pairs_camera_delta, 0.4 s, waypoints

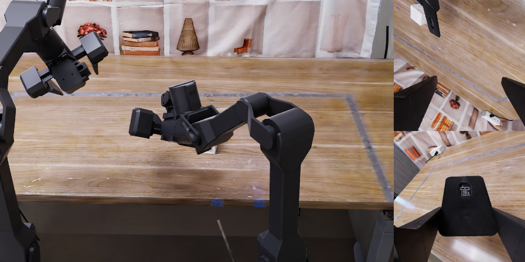R -101 -6 1272, -54 -3 84, 82 18 54, 60. L -266 -112 1200, 20 41 89, -86 52 -4, 86. Camera 855, 0 -82 -57

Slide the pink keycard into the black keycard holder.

R: position x=+25 y=+3 z=+12 rotation rx=-3.9 ry=+8.5 rz=-9.1 grip=-21 | L: position x=+0 y=+0 z=+0 grip=+1
